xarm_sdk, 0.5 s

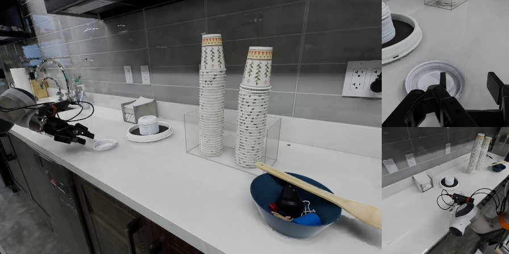R 472 231 61, 46 -81 -36, -87 -50 1, 54. Camera 130 -571 358, 75 57 -34, 59 -80 -5
arm.set_servo_cartesian([472.3, 231.0, 60.5, 178.6, -69.1, -58.8])
arm.set_gripper_position(522)

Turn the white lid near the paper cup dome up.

arm.set_servo_cartesian([488.5, 199.6, 38.8, 179.8, -68.0, -59.3])
arm.set_gripper_position(337)
